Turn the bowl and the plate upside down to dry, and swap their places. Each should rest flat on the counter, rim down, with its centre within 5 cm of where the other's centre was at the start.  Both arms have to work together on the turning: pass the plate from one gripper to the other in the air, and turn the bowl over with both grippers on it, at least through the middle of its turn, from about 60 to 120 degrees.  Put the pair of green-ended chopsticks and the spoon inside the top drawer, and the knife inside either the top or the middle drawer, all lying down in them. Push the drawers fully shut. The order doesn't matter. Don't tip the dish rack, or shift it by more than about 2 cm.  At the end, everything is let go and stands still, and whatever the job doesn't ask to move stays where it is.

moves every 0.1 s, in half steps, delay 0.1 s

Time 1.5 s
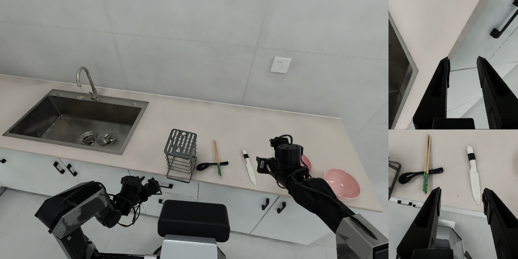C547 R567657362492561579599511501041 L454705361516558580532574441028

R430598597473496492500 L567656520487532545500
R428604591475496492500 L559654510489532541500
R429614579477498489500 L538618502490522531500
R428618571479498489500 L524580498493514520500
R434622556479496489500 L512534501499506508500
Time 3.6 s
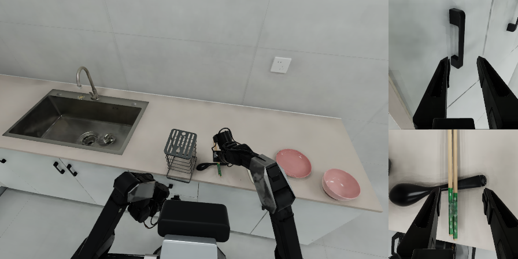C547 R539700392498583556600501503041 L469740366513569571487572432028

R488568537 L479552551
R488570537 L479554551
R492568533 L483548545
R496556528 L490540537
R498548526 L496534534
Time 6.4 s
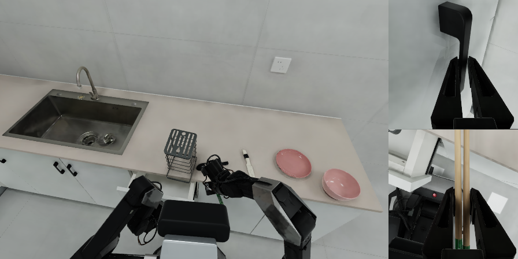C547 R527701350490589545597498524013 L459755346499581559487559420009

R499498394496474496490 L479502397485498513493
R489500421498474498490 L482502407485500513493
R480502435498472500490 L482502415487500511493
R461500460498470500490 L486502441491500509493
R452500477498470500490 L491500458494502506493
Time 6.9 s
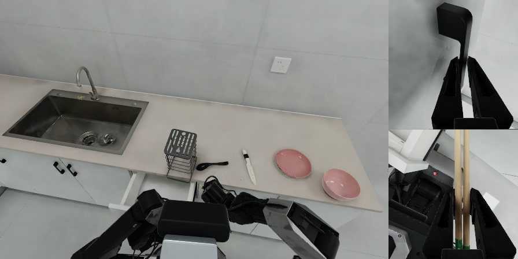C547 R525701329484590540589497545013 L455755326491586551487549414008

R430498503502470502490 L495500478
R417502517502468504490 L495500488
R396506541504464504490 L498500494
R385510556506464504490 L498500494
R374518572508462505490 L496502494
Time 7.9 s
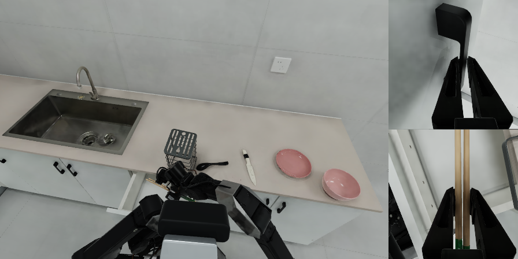C547 R478705350453582531545492589013 L455755322489586549485548413008

R475522520502492500490
R489506509
R496498502
hold
hold
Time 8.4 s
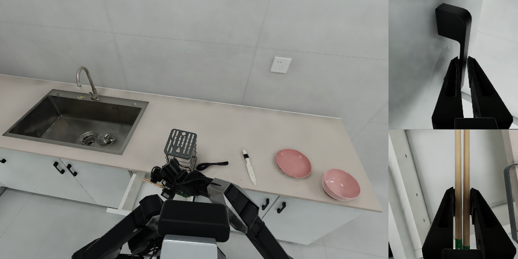C547 R473709354451582530539490591013 L455755322489586549485548413008

R494514502
R490528505502498500490
R480568507502494496490
R473604510499492492490
R474630508499492492490
R478638505501494492490
R488632499502496494490
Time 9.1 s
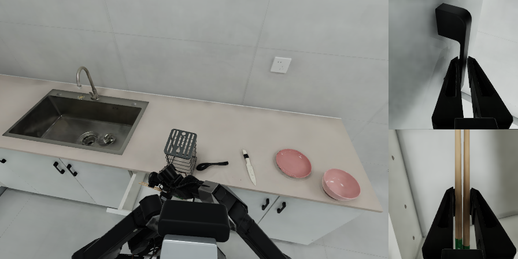C547 R468726357451582530536487593013 L455755322489586549485548413008

R496628496504496494490
R502620498504498494490
R504616496504500494490
R504602496504498496490
R506592494504498496490
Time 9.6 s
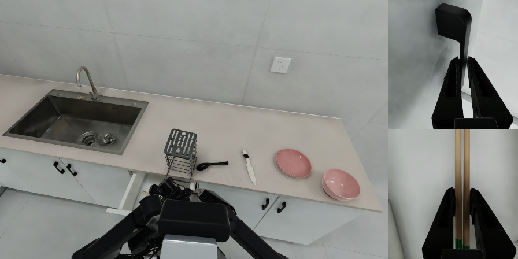C547 R467752359453582533534483592013 L455755322489586549485548413008

R506574494
R504560494504500496490
R500534496502500498514
R496514496502498500512
R496500498502498500509
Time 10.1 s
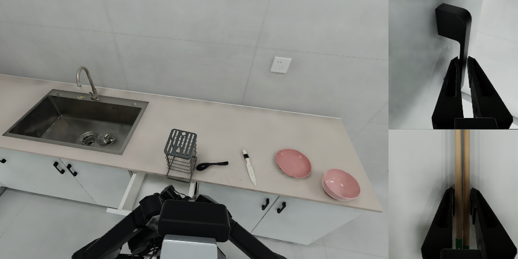C547 R469767358456583534533480592019 L455755322489586549485548413008

R496496498
R496498498
R496498498
R496498498
hold
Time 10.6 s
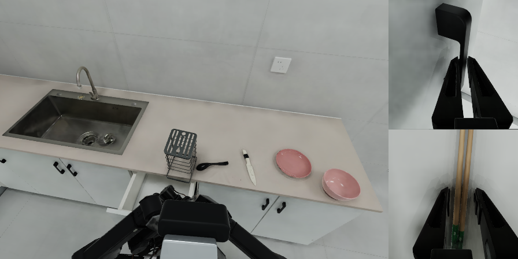C547 R468767358455582534533480592024 L455755322489586549485548413008

hold
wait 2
R502480500498500502500
R502460498
R506410496494500502500
R506372496492500505500
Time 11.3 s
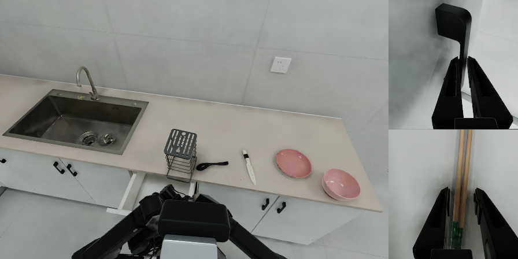C547 R468762357455583533532480593024 L455755322489586549485548413008

R506342500492502507500
R508330503493504509500
R524334498495506508500
R536340496497508508500
R557354482498506504523
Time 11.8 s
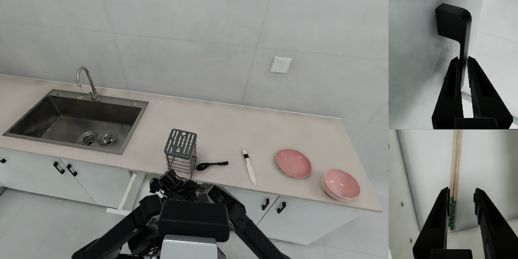C547 R471728355452583528534488593024 L455755322489586549485548413008

R576370471500502500523
R601400449499490490514
R616422436499480484500
R623446426499476480500
R625458422497474480500
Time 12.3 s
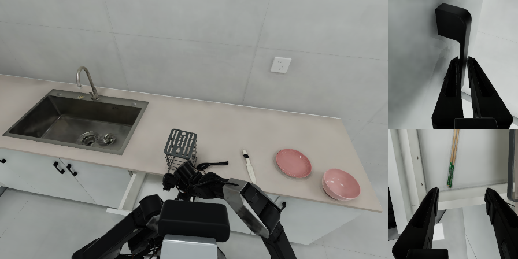C547 R491704344456586524525485596046 L455755322489586549485548413008

R612468435495476486500
R601474453495480490500
R579482489498486494500
R565488512496490496500
R546492553496494502500
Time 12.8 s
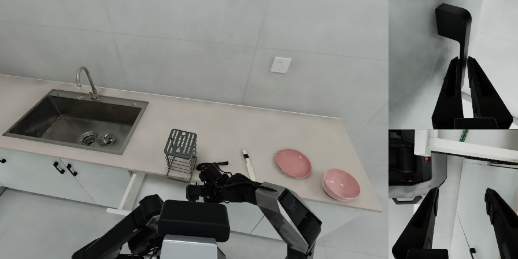C547 R514698334461591514503486599046 L455755322489586549485548413008

R535494582496498506500
R530498622501504512500
R535508640501506512500
R550518649503508512500
R560524648503508514500
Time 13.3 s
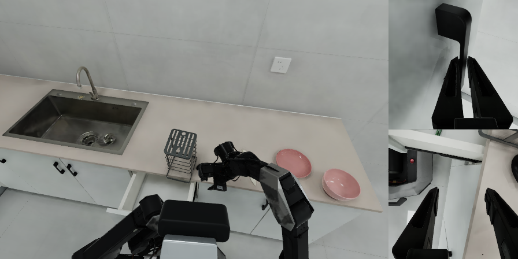C547 R522695357453587514500484599046 L455755322489586549485548413008

R575528635503508514500
R582530627505508512500
R570528592505508508500
R550522561502506506500
R526514524
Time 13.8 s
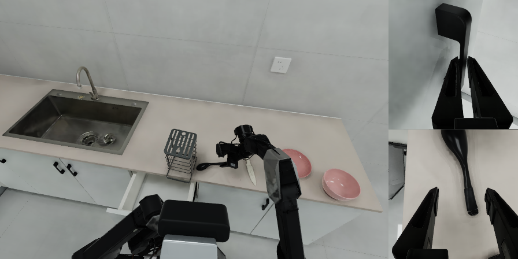C547 R537700385446582521506479598046 L455755322489586549485548413008

R509504511
R502502502
hold
hold
hold
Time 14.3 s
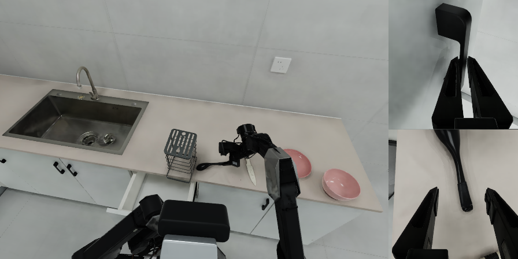C547 R539701387446581521507479598046 L455755322489586549485548413008

R494514502
R484524505
R472546508500498500500
R460562507
R460566503496496498500
R464562502
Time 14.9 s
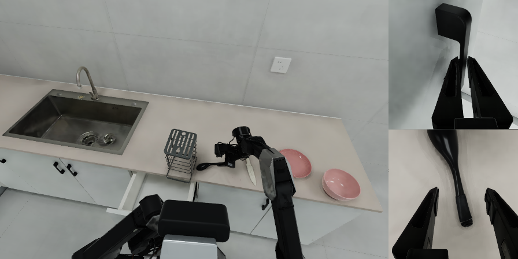C547 R534707389445580522506478597046 L455755322489586549485548413008

R470550506
R474544506
R484526503500500500460
R494512500500500500460
R498504500500500500467
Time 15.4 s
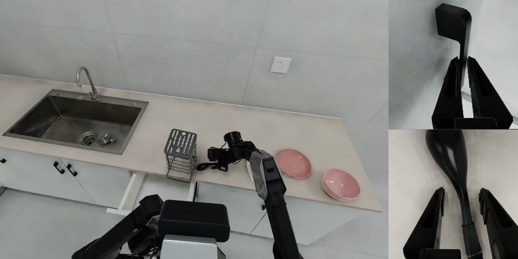C547 R528717391445581520505479598024 L455755322489586549485548413008

R500502500500500500486
R500502498498500500490
R500502498498500500490
R500500500500500500490
hold
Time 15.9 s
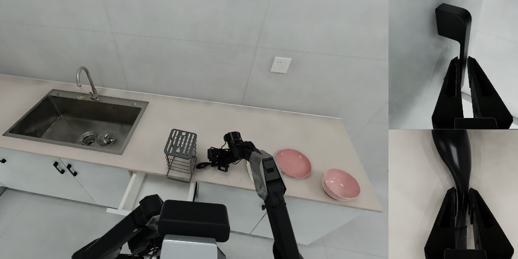C547 R528717391445581520505479598011 L455755322489586549485548413008

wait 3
R508490497
R516478495
R527452482
R534428474500500498490
R527416450498498494490
R514414433498498494490
R497424400497496490490
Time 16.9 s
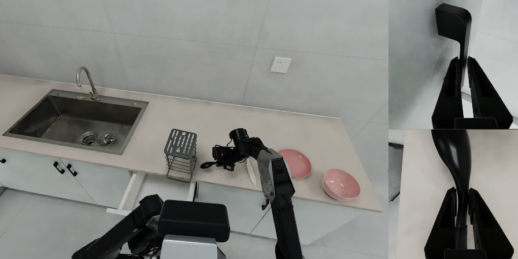C547 R533705383447583518504482598011 L455755322489586549485548413008

R484432379495492486490
R481442357495490486490
R486450351497490484490
R500462350497490484490
R505468357497490486490
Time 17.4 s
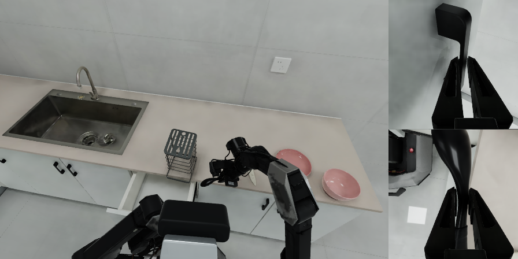C547 R531693353457590511497487599011 L455755322489586549485548413008

R508480381499496488490
R505488399499496490490
R495496426499498492490
R486498447500502494490
R470502474502504500490
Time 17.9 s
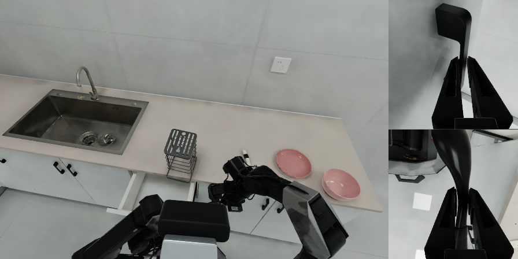C547 R532690329466594508494490599011 L455755322489586549485548413008

R457504491502506502490
R437508514500510504490
R422510529498510506490
R399520553499512510490
R386528564499516512490
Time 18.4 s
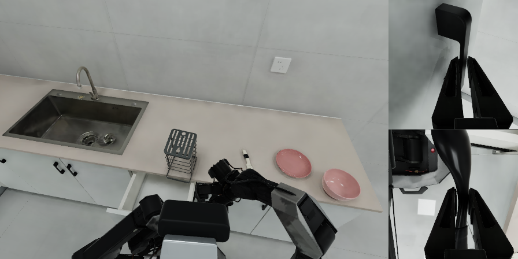C547 R519691331463592511504489599011 L455755322489586549485548413008

R372542567497518514490
R368552565495516514490
R365564557493516514490
R365572551493516516490
R380592536493510512490
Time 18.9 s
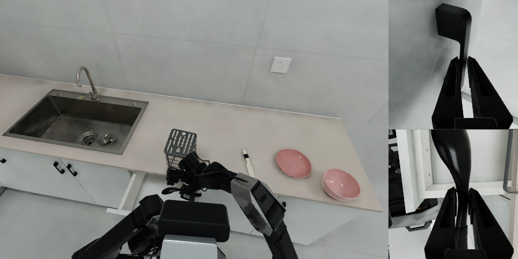C547 R489699346453587516523494597011 L455755322489586549485548413008

R396610527493504509490
R425634519494498500490
R445650514496492496490
R470652504498492494490
R482646497498494496490
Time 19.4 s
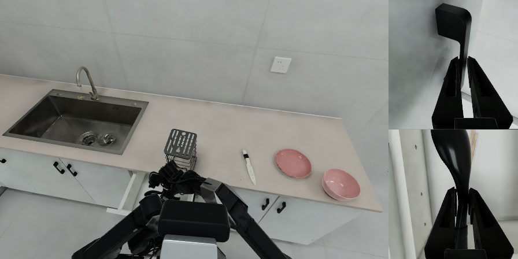C547 R468725353449585514524499597011 L455755322489586549485548413008

R495636488
R501628484
R505616484
R505606484
R505588486
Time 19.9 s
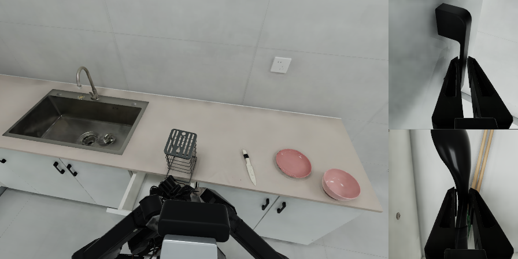C547 R466753352449585513522498598011 L455755322489586549485548413008

R507572488
R505542492500500498514
R502518496500500498512
R498502498502500500509
hold
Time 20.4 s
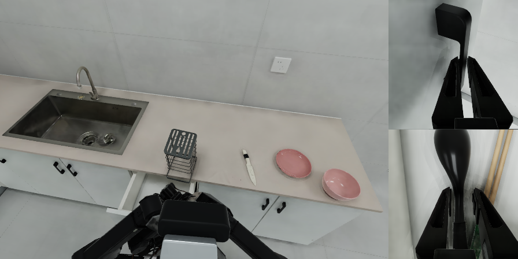C547 R467765350450586512522499598021 L455755322489586549485548413008

hold
hold
hold
hold
hold
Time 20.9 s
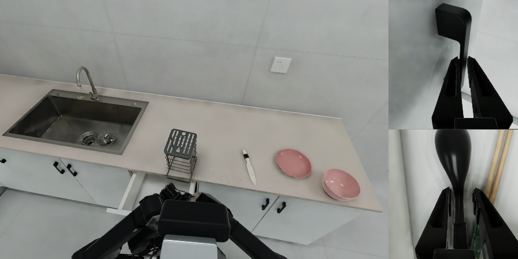C547 R467765350450586512522499598021 L455755322489586549485548413008

hold
hold
hold
R502478502
R504460504
R507410510
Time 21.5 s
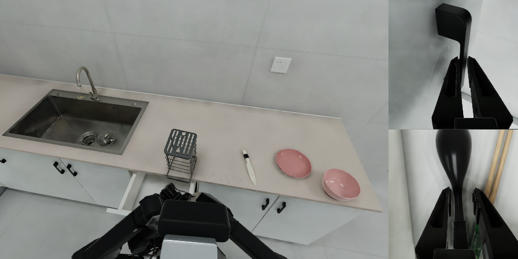C547 R467763349450586512522499598021 L455755322489586549485548413008

R507370514500500500500
R509340517500500502500
R510330523502502506500
R523332517503508508500
R534338506503510508500
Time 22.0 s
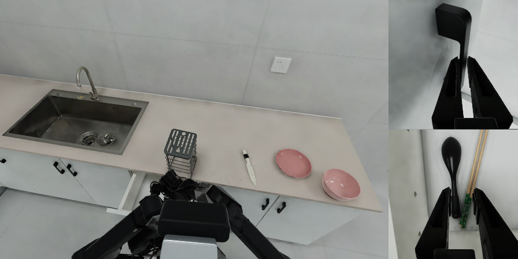C547 R470734350451586512522499597021 L455755322489586549485548413008

R557352488502520506517
R575366479500530504517
R600390463498544500510
R616406458500554498500
R625428456500556498500
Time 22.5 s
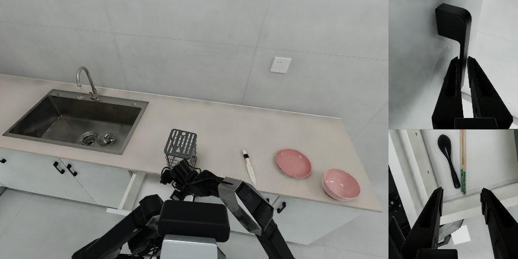C547 R487705346455586524548501588037 L455755322489586549485548413008

R626442460500554502500
R619460488502550502500
R613472513502546500500
R604484553500542500500
R599496574500538500500
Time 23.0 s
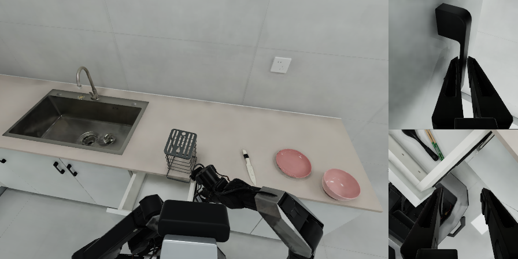C547 R515695343470586541581500559037 L455755322489586549485548413008

R601504602498536500500
R604510613496534498500
R610514619496532498500
R615518611496530498500
R625520598496530498500
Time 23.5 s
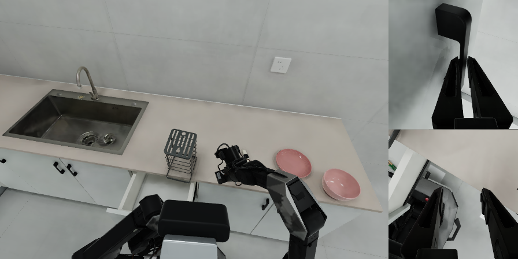C547 R539696367483587547594500534037 L455755322489586549485548413008

R630520592496528500500
R633520579496528500500
R635520569496528500500
R603516547496520500500
R572512531498514500500
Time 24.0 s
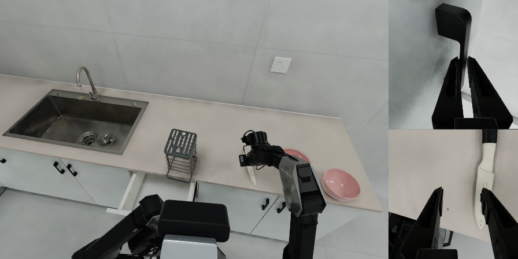C547 R568699385494588547599500513037 L455755322489586549485548413008

R533508514
R512504505
hold
hold
hold
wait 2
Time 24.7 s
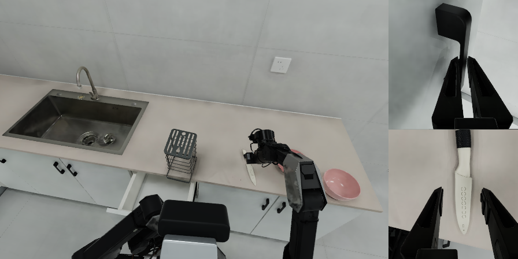C547 R574700388496588547600500509037 L455755322489586549485548413008

hold
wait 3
R501512508
R501524516
R502546526498498500500
R502560534498496500500
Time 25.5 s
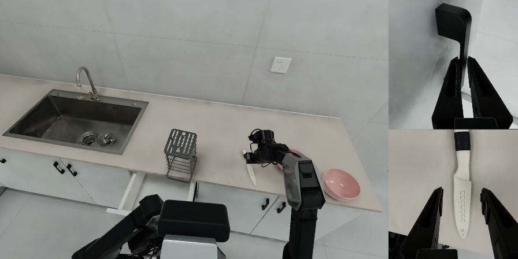C547 R575703390495588547600500509037 L455755322489586549485548413008

R504564532
R504564528
R500552524
R499544522
R499526512500498500463
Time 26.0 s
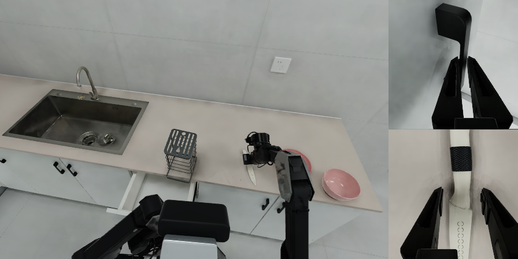C547 R575716397495588546599500511037 L455755322489586549485548413008

R498512504500498500463
R500502500500500500476
R500500498500500500483
R500498498500500500483
R500498498500500500483
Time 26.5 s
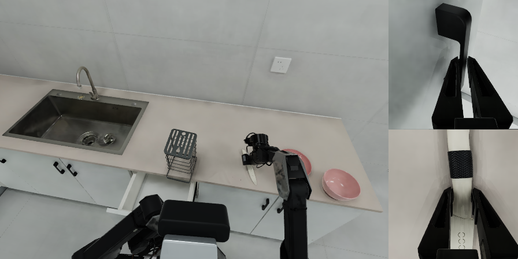C547 R575719398494589546599500511018 L455755322489586549485548413008

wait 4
R499488492
R501478484
R494454468
R485436453500496500490
R460438442498488498490
R436446438496482498490
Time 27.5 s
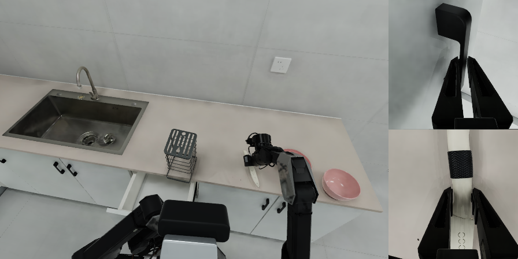C547 R574711391494589545599501513018 L455755322489586549485548413008

R405470430492474497490
R391486423492468495490
R378498412489462493490
R377502404487460491490
R383502395487458491490
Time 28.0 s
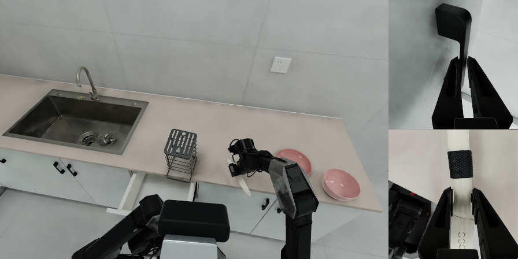C547 R551706373488592536594499535018 L455755322489586549485548413008

R391502389489458491490
R402502378489458489490
R409502372489456487490
R418502383493456488490
R423502397497460490490
